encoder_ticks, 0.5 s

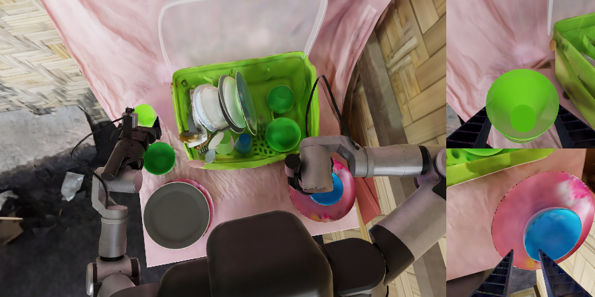R joints -69 -83 67 -141 -84 90 -3, 200 -276 142, -4 -20 -98, -16 -96 21, 40. L joints -19 28 -5 -101 32 45 94, 554 199 124, 83 -30 -46, -34 -94 -1, 75. Camera 150 17 1076, 24 -5 -97, -22 -98 0
1263,1107,2814,444,1090,3073,2019,40,1834,2365,1992,900,2418,2558,3121,75

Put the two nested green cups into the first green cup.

1263,1107,2814,444,1090,3073,2019,40,1840,2364,1988,919,2429,2534,3133,103
